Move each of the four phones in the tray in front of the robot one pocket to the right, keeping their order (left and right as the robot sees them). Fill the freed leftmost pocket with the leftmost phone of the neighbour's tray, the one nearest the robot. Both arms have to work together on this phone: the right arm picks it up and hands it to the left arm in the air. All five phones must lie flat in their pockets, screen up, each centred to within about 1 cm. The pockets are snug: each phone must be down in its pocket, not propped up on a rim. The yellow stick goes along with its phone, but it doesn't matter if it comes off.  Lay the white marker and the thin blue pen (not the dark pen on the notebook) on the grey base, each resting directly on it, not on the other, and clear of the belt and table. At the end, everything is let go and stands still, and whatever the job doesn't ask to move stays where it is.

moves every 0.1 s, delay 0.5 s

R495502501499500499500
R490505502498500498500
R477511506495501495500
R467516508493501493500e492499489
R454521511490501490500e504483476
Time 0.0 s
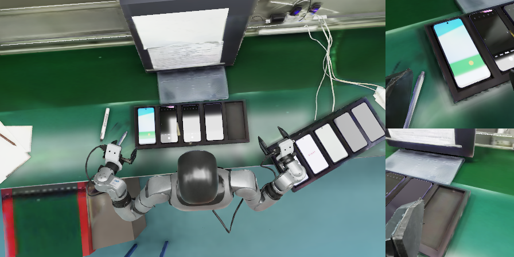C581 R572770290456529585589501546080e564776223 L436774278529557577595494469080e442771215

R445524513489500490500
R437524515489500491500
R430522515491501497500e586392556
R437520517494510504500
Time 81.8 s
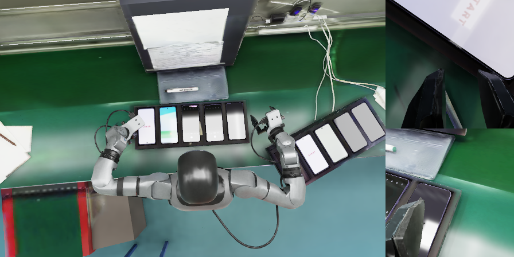C581 R568779312464552578591499542079e588750231 L433800290516597520567504426026e427734243

L486518496499494501500
L491514500500497503500
L489509500500498504500
L489503500500498504500
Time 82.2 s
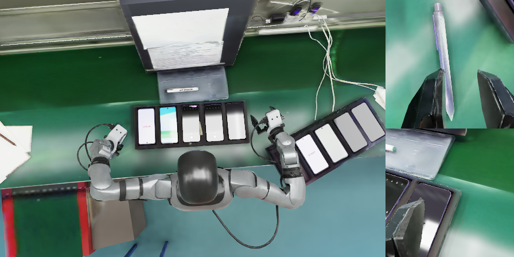C581 R568779312464552578591499542079e588750231 L420803279515597518584497445026e428727240

L490501500500498504500
L490499500500499504500
L491499500501499503500
L492498501501499503500
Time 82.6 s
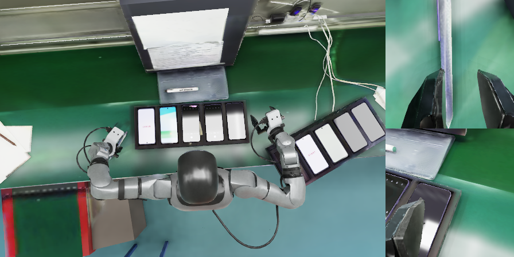C581 R568779312464552578591499542079e588750231 L420808279517597518586494449026e427730240

L492498501501499503500
L493498500500499503500
L495499500
L497499500
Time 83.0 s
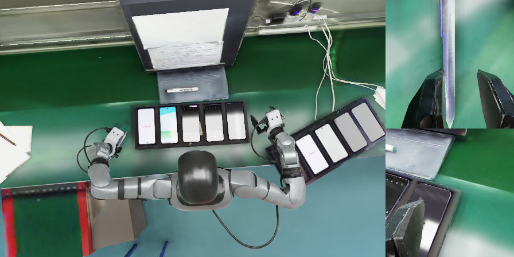C581 R568779312464552578591499542079e588750231 L419809278516597517586495449026e427731240

L498499500
hold
hold
hold
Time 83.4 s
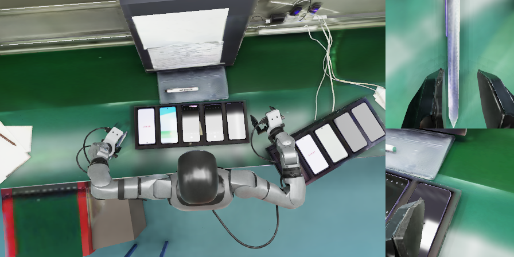C581 R568779312464552578591499542079e588750231 L418809279514597518586496450026e427731240

L500501500500499500500
L500503501
L501504501500498500500
L502505502
L503504502501498499500
L504505502501499498496
L503505502
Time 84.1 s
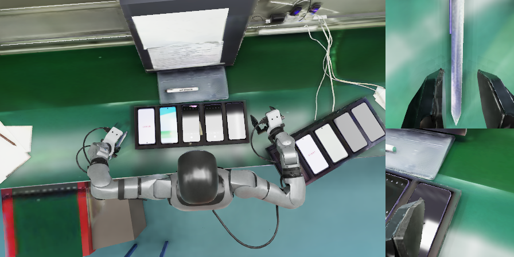C581 R568779312464552578591499542079e588750231 L417809279513598518587498451026e427731240

L503506502
L503506501
L503505501
L502505502
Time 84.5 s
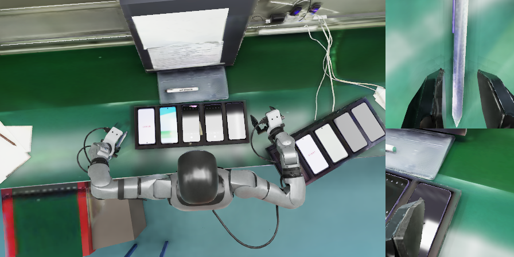C581 R568779312464552578591499542079e588750231 L417810279512598518587498452025e427732240

L502506502
L502506502
L502505502
L502504502
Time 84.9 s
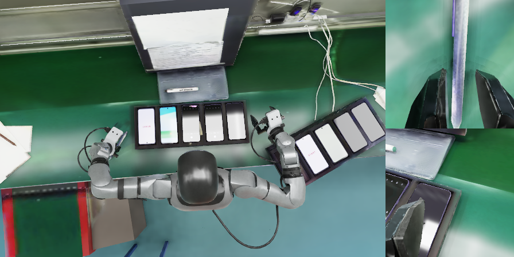C581 R568779312464552578591499542079e588750231 L417811279513597518588497452023e427733241

L502504502
L503505502
L500500500500500500500
L500500500
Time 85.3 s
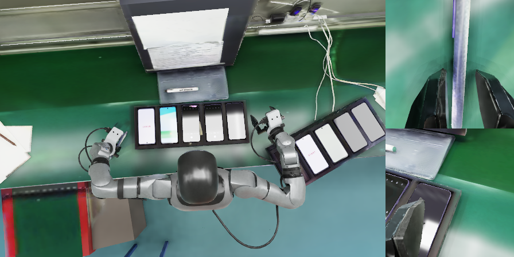C581 R568779312464552578591499542079e588750231 L417813279513597518588497452023e426735241

hold
hold
L502501500500500500484
L502501501500500500484
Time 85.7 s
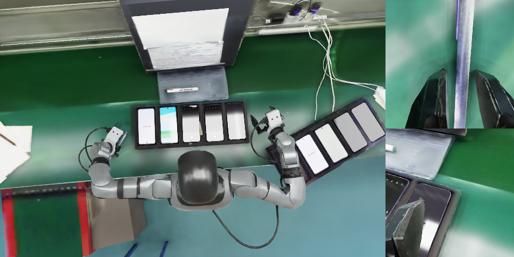C581 R568779312464552578591499542079e588750231 L417813280512597519588498452023e426735241

L502501500500500499492
L502501500
hold
hold
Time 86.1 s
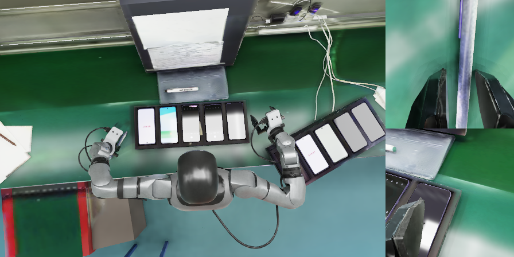C581 R568779312464552578591499542079e588750231 L416813280512598519588499453015e426735241

hold
L501498500
L501495500
L501486500
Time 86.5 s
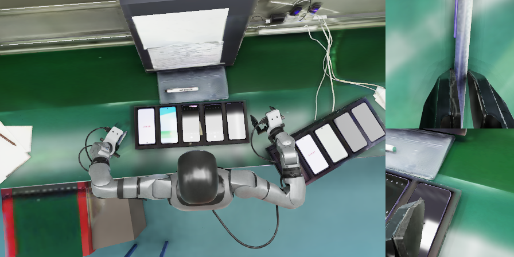C581 R568779312464552578591499542079e588750231 L417813280512598519588499452010e426735241

L500478501
L507473509501505500491
L516473518502510500491
L528475531503518502491
L534478539504524504491
L541481549505530505491
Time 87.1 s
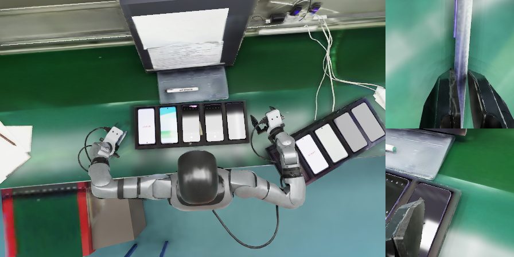C581 R568779312464552578591499542079e588750231 L416809279511598518588499452010e427733241

L543481553506533506491
L544483554506532507491
L543486551505530507491
L547494544503525507491
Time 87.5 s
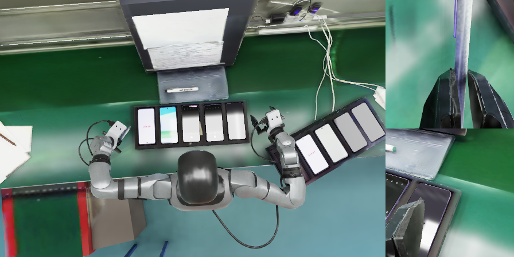C581 R568779312464552578591499542079e588750231 L426802289516597519578499437010e427734243

L549499541503520506491
L555503537503516505491
L558506536503513504491
L559506536503512504491
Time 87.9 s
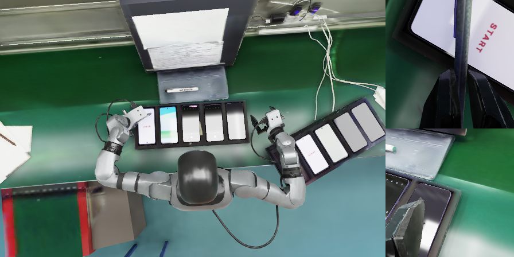C581 R568779312464552578591499542079e588750231 L445796308522596518547506412010e429745255

L559505537503512503491
L550505534504510503491
L544506531504509503491e551503522
L531509524504507502491
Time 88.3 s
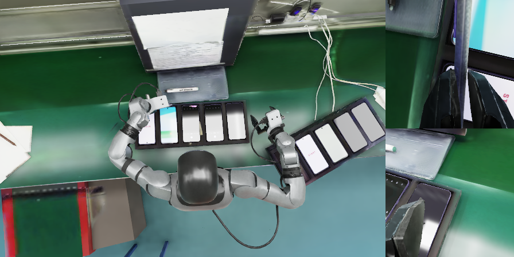C581 R568779312464552578591499542079e588750231 L465798321522596515525509404010e440751271

L522510518504505501491
L508509513504502501491
L507508509504502500491
L505505506503502500491
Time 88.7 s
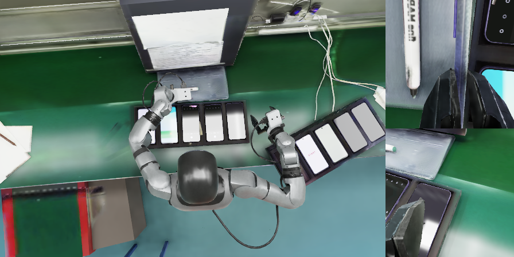C581 R568779312464552578591499542079e588750231 L485802331522597513512511401010e456753282

L505502505503502500491
L506499505503502500491
L506498504503502500491
L506499504502502500491
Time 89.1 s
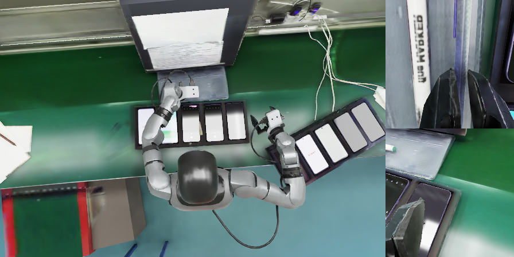C581 R568779312464552578591499542079e588750231 L489808335521597513509512401010e465755285

L506499504502503500491
L505498504502502500491
L506498504503502500491
L506498503503502500491
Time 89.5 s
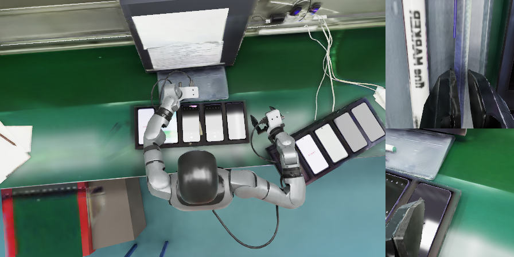C581 R568779312464552578591499542079e588750231 L489811335521597514510512401010e466756285

L506498504503502500491
L506498504503502500491
L506498503503502500491
L506498503504502500491
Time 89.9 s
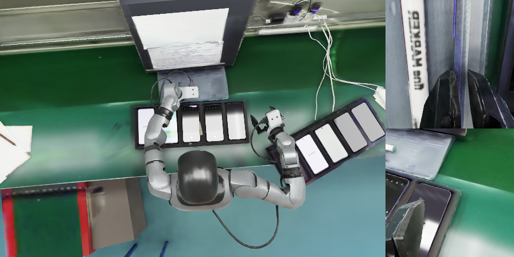C581 R568779312464552578591499542079e588750231 L489811335521597513509511401010e466756285

L506498504504502500491
L506498504503502500491
L506498503503502501491
L506498503503502501491
L506498503503502501491
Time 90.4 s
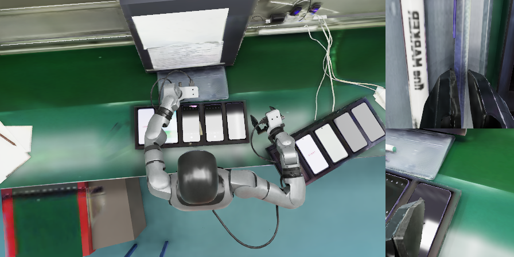C581 R568779312464552578591499542079e588750231 L489811335521597513509511401010e466756285

L506498503503502500491
L506498503503502500491
L506498503503502500514
L506498503503502500511
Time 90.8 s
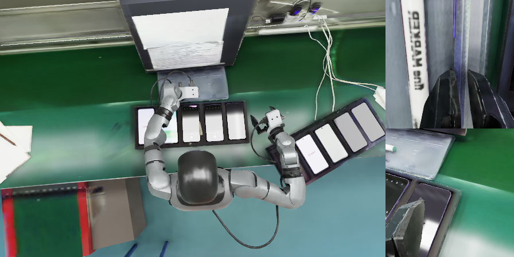C581 R568779312464552578591499542079e588750231 L489811335521597513509511401010e466756285

L506498503502502500508
L506499500
L506499499
L506499499
